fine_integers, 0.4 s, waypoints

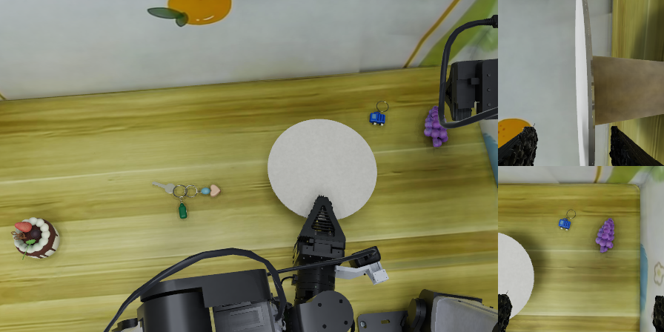R 277 -274 301, 48 0 -88, -1 -100 -1, 94. L 192 -78 102, 98 -21 -6, -6 3 -100, 50. Camera -10 52 834, 36 -3 -93, -8 -100 0
27654,-27362,30144,-30385,118,-7758,9400,19213,-7796,10243,-11278,14176,-13166,4971

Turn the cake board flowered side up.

27653,-27360,30147,-30384,117,-7759,9400,19299,-7785,10300,-11208,14216,-13289,4562
